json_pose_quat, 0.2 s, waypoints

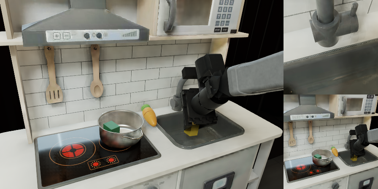R 437 -99 61, 70 -20 -68, -28 -96 -1, 36. Camera -21 300 421, 82 -40 -41, -42 -90 5
{"arm": {"position": [0.437, -0.099, 0.061], "rotation": [0.055, 0.907, -0.132, 0.396], "gripper": 0.036}}

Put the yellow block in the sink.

{"arm": {"position": [0.438, -0.099, 0.028], "rotation": [0.047, 0.916, -0.122, 0.380], "gripper": 0.008}}
